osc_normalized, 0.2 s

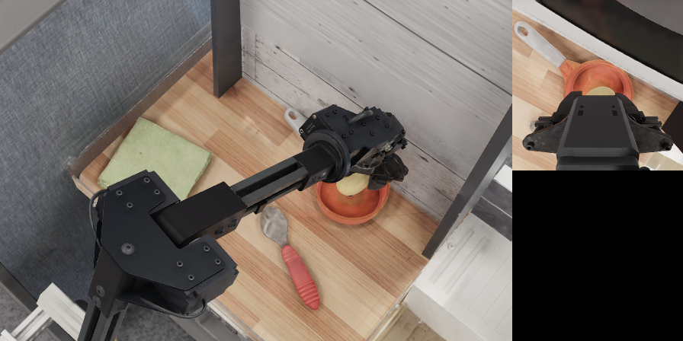R 387 -30 60, 15 11 -98, 49 -87 -2, 35. Camera 41 -188 837, 32 29 -90, 66 -75 0

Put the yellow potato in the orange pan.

[-0.006, 0.001, -0.011, 0.001, 0.007, -0.001, 0.36]
